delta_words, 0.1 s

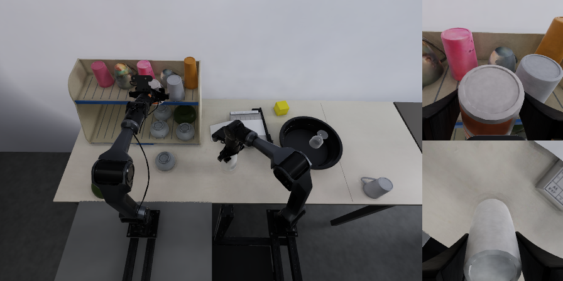R 109 885 453, -1 100 -2, 74 3 68, 59. L -238 699 684, 4 44 89, 100 1 -5, 69. Camera 1017, 2 86 52, 100 -2 0

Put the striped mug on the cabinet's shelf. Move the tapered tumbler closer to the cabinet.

R left 21 down 12 away 4 tipaway 0 close 41 L left 11 down 4 away 26 ccw 1 close 41
